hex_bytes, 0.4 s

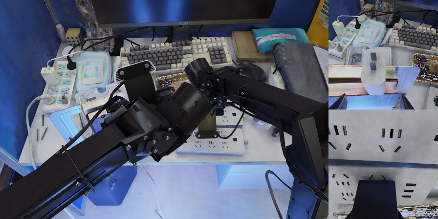R 111 644 441, 1 94 34, -100 1 0, 40. L -69 428 325, -36 46 81, 92 2 40, 53. Camera 718, -1 82 57, 100 1 0

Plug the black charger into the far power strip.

8197FD8467FC7F5802FFF800800800800800800621
